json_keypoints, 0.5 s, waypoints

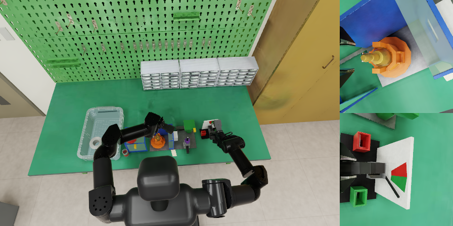R 514 -401 85, 63 5 -77, 11 -99 3, 19. L 523 42 166, 7 15 -99, -90 43 0, 34. Camera -109 -39 1425, 53 -3 -85, -8 -100 -1
{"right": {"points": [438.2, -407.5, 177.8, 512.0, -382.0, 84.7, 516.4, -420.4, 85.7]}, "left": {"points": [514.7, 24.8, 284.8, 498.7, 53.7, 166.3, 547.1, 30.7, 166.3]}}

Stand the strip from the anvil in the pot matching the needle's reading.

{"right": {"points": [429.6, -426.5, 220.9, 497.4, -414.2, 122.0, 512.5, -427.8, 133.3]}, "left": {"points": [514.4, 24.6, 284.7, 498.3, 53.6, 166.2, 547.0, 30.4, 166.2]}}
